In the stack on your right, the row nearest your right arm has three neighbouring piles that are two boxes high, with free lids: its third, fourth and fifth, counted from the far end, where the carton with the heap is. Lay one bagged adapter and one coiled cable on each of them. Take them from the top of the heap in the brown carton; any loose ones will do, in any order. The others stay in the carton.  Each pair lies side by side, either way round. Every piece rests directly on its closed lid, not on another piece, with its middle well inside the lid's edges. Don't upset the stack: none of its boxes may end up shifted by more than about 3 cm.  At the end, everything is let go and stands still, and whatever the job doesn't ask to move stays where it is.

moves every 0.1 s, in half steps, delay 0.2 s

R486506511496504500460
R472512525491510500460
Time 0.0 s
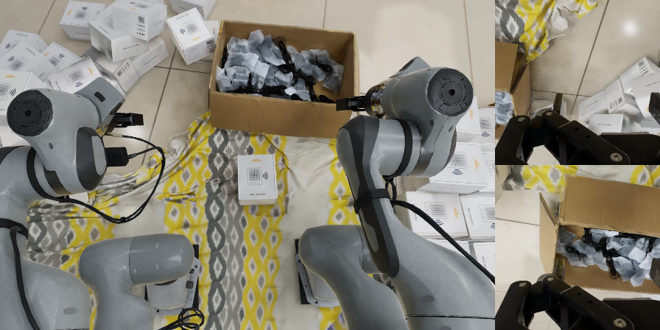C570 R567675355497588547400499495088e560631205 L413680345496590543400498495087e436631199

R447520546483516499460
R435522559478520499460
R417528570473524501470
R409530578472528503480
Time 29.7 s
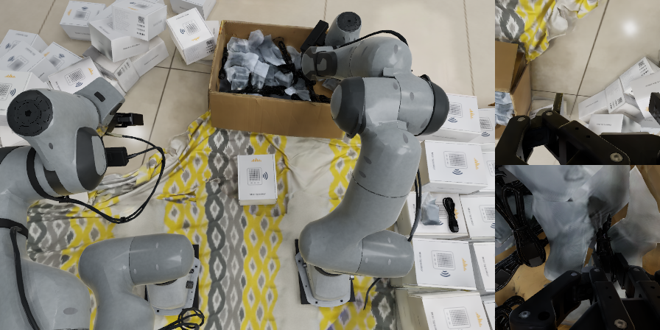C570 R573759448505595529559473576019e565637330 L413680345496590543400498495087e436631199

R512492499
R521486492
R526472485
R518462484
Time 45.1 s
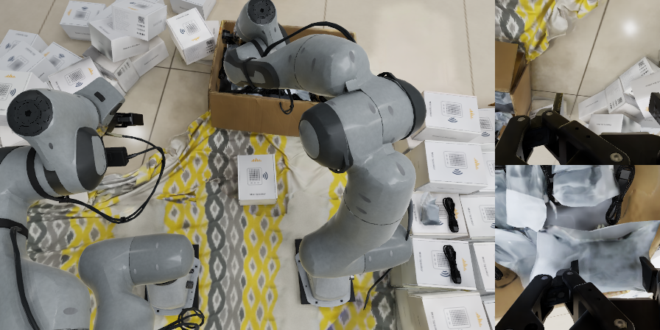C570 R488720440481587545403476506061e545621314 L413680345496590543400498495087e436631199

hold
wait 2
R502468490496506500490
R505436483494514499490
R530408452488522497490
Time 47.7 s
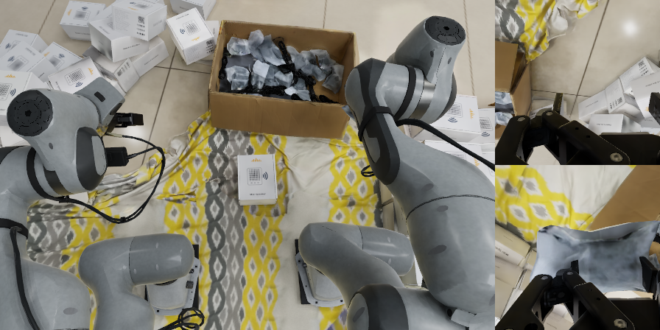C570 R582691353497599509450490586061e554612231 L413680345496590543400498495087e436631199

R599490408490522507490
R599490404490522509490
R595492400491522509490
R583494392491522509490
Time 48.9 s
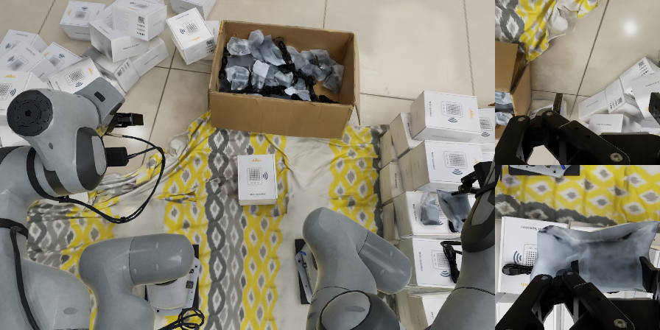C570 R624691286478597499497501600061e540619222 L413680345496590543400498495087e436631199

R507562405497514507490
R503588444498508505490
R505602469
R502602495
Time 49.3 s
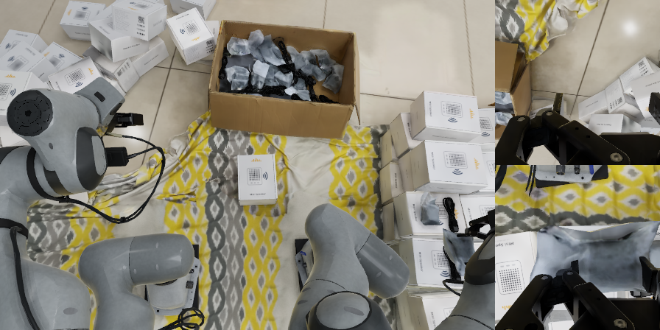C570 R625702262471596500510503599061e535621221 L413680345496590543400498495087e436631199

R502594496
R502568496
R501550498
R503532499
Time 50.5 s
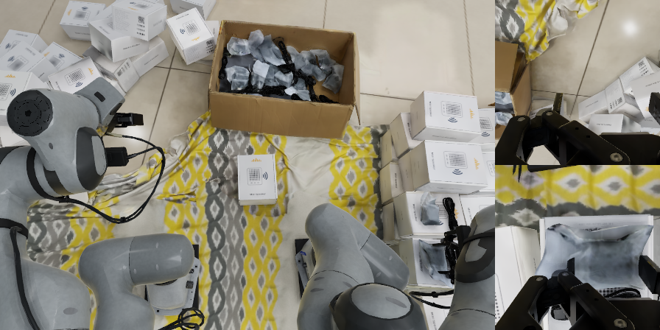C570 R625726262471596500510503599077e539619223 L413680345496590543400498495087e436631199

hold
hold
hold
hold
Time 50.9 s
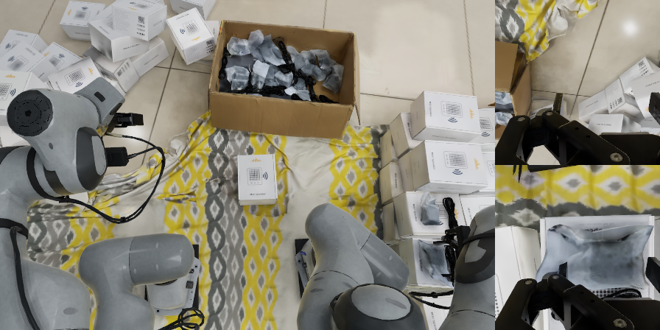C570 R625726262471596500510503599081e538619222 L413680345496590543400498495087e436631199

R500474500
R500448500
R500406500
R497388501
R495376526499502502460
R494378552499502502460
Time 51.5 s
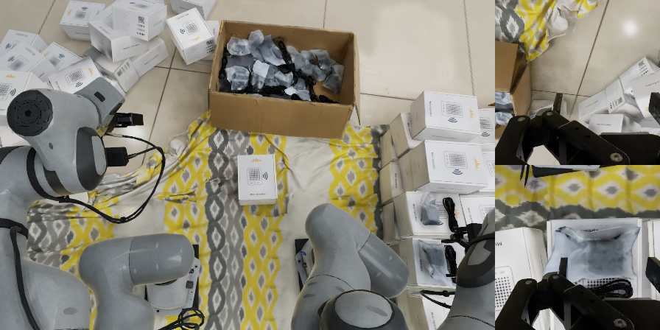C570 R625710262471596500510503599081e536621221 L413680345496590543400498495087e436631199

R492410597499502502460
R490442622501504503468
R488476637501504503478
R491486638500504500488
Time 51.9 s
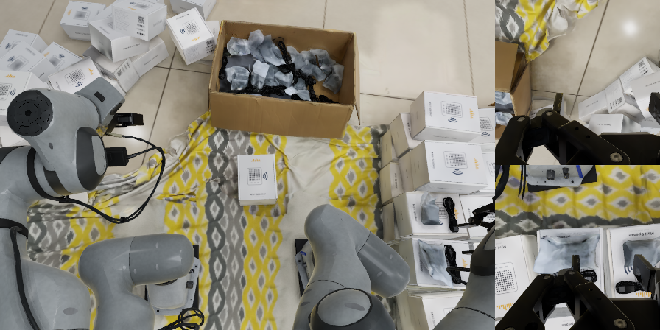C570 R624692275471596501511503599054e537620222 L413680345496590543400498495087e436631199

R484490640500506500500
R479494642
R472498638501504503500
R466502636501506503500
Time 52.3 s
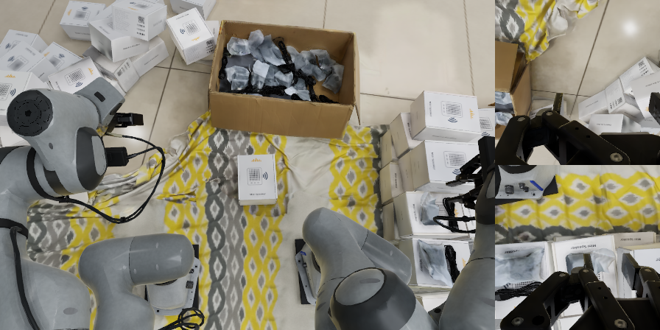C570 R620689307471596502515503599036e547613231 L413680345496590543400498495087e436631199

R458508635
R453510632502504501500
R447516630502506501500
R446518627
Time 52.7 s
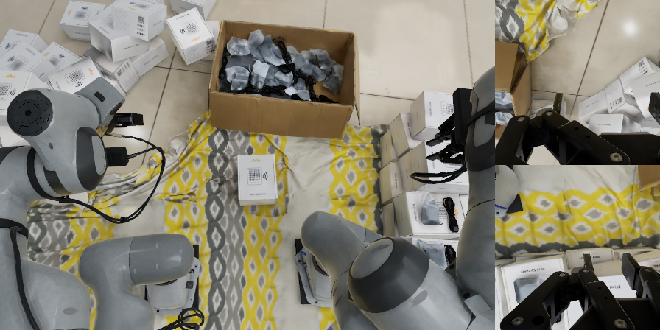C570 R613690331470595503518503598036e553608241 L413680345496590543400498495087e436631199

R442520627500504500500
R441520629
R439520628502504501500
R440520626502506501500
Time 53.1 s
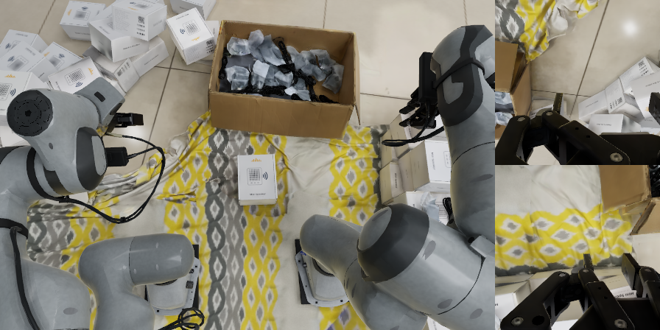C570 R599694360471596504521502598036e559605256 L413680345496590543400498495087e436631199

R442520627502506501500
R442520627
R441522629499504502500
R439522628499506502500
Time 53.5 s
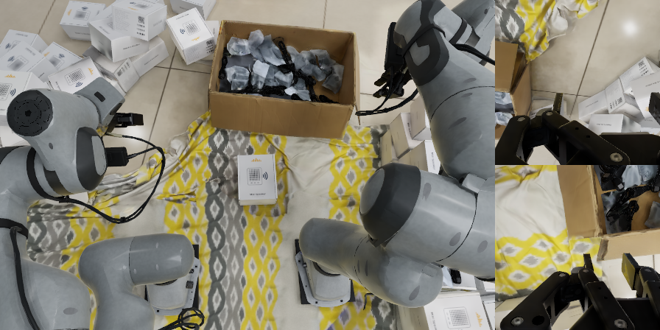C570 R587698386471595507524501597036e562605273 L413680345496590543400498495087e436631199

R439524628
R440526626502504501500
R442542621
R444556613501504503500
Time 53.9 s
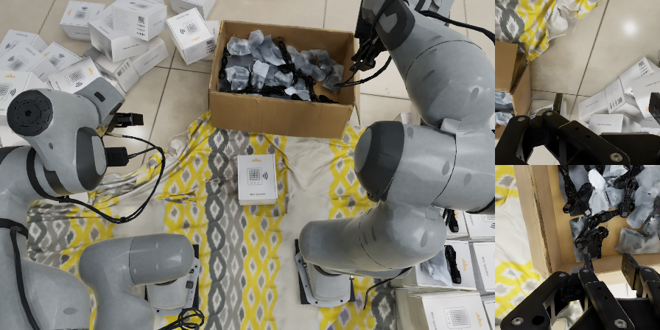C570 R574702411471595508527501596036e563610293 L413680345496590543400498495087e436631199

R453580591
R461594573501504503500
R476610540
R481616522
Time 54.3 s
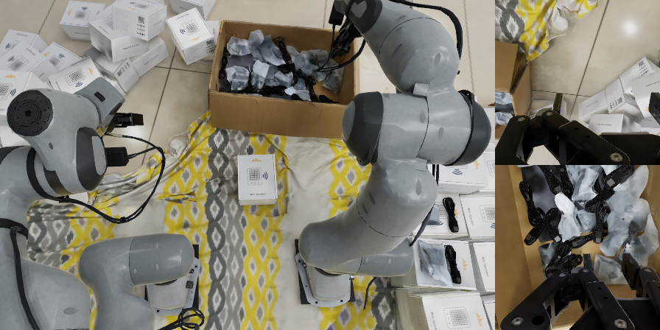C570 R565715428471595508529501596036e563617309 L413680345496590543400498495087e436631199

R488612508
R489602506
R491576505
R493556506
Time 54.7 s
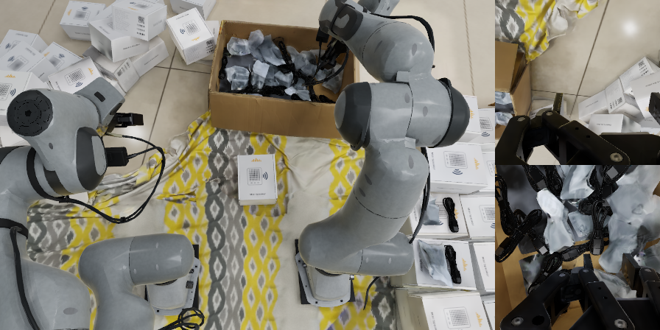C570 R562737432471595509530501595036e563624319 L413680345496590543400498495087e436631199

R496524505
R497508503
hold
R498504499
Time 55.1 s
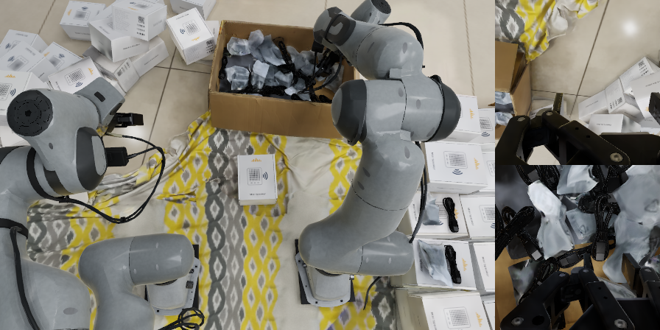C570 R561746433471595509530500595036e563628323 L413680345496590543400498495087e436631199

R498506499
R498506499
R497504501
hold
hold
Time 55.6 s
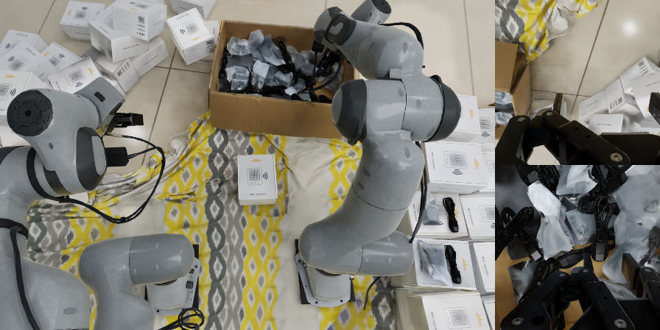C570 R561746433470595509530500595036e563628323 L413680345496590543400498495087e436631199

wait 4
R492526503
R483550508501498498500
R480566511
R481560509
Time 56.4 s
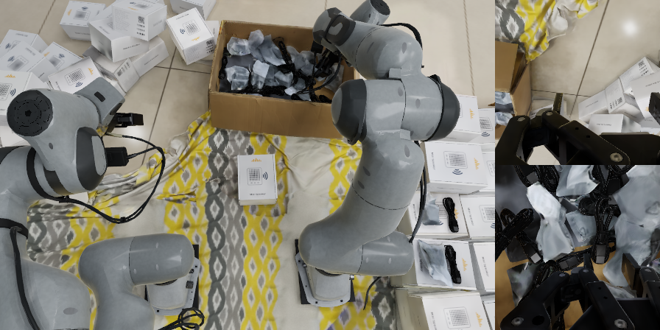C570 R559751433470595509530500595036e563630325 L413680345496590543400498495087e436631199

R487538505
R492526503
R494518504
R494520504
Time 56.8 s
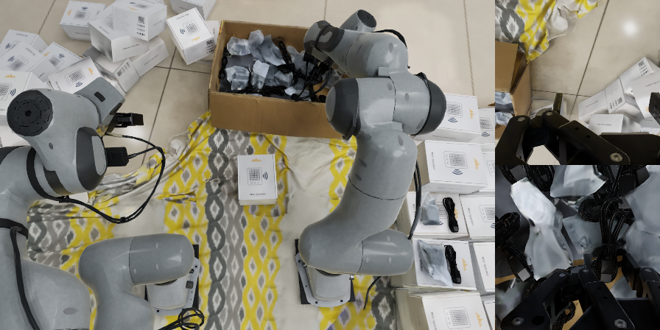C570 R556761434471595509530500596036e562635330 L413680345496590543400498495087e436631199

R497514503
R497504501
R500500500
hold
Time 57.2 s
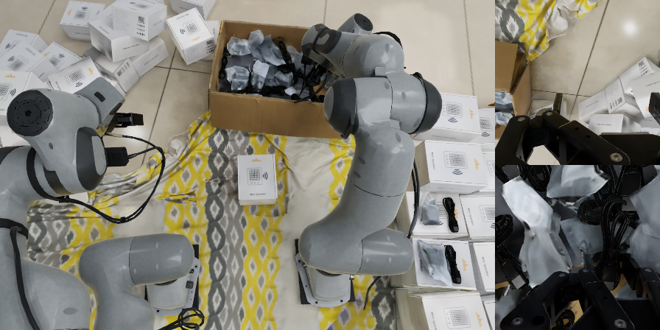C570 R555764435471595509530500596037e562637331 L413680345496590543400498495087e436631199

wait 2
R500498500
R501496498
R501496498500500500464
R499496497500500500464
R499496497500500500467
R498498495497500501475
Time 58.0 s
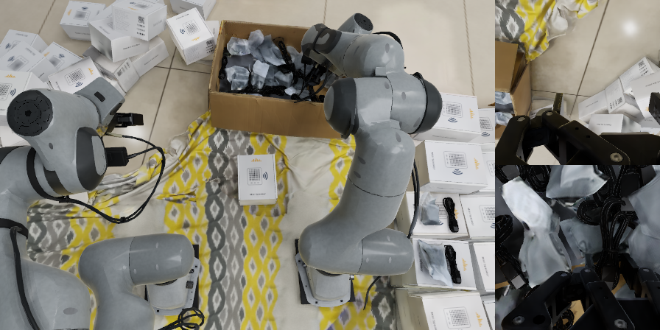C570 R555763435471595510530499596026e562637331 L413680345496590543400498495087e436631199

R498498495497500501475
R498498495497500501475
R502488495
R510476498
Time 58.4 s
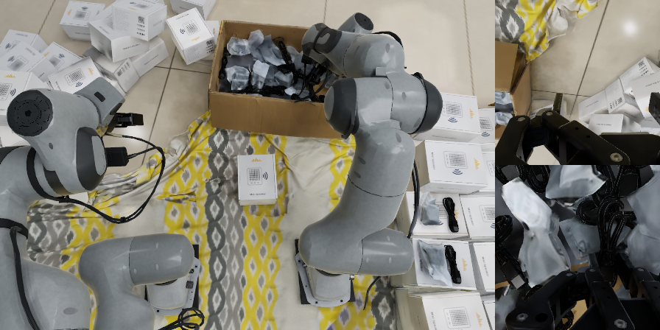C570 R555763435470595509529501596026e562636330 L413680345496590543400498495087e436631199

R512456497
R512446497
R511430494
R512418492
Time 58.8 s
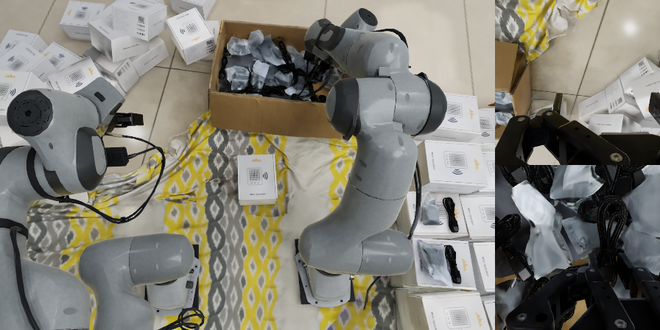C570 R557757434470595509530500596026e562633328 L413680345496590543400498495087e436631199

R510402487
R506398485
R504414486
R502430490
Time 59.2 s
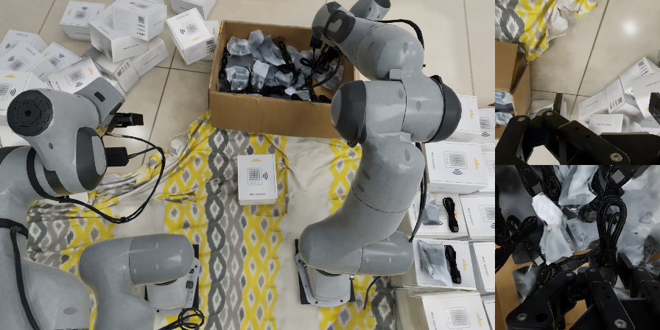C570 R558739433470595509530500596026e562626321 L413680345496590543400498495087e436631199

R502468495
R503490499
R502506501
R503504503
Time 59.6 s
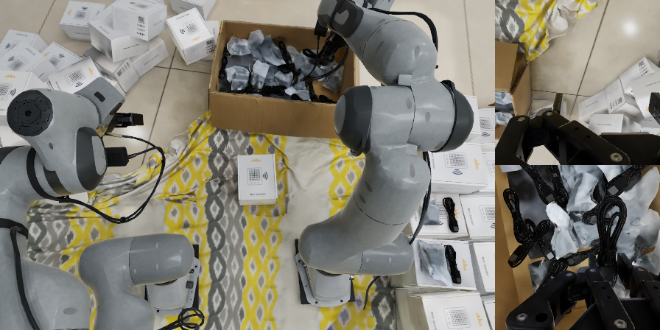C570 R558727431470595509530501596026e562621315 L413680345496590543400498495087e436631199

R503500503
R503500503
hold
hold
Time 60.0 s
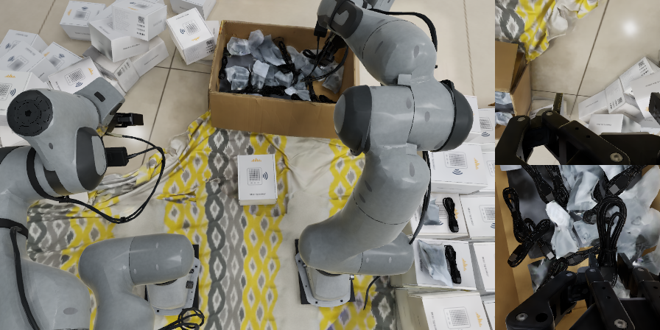C570 R559728431470595509530501596026e561621315 L413680345496590543400498495087e436631199

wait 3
R501466494501504498490
R501432487499508497490
R509396460497514497490
R518390440495518496490
R538408414496520494490
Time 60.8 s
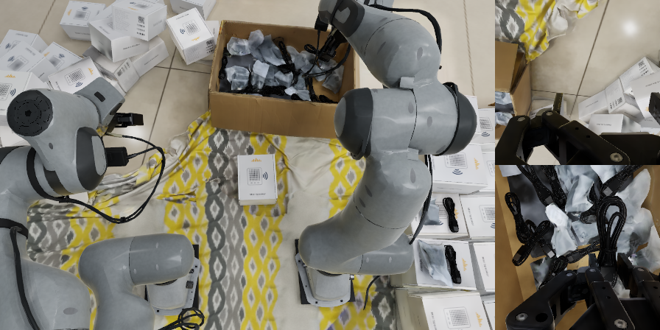C570 R559716429472596510535501594026e561617308 L413680345496590543400498495087e436631199

R546424400496522494490
R558452383498520495490
R562468379497518497490
R564484375495518496490
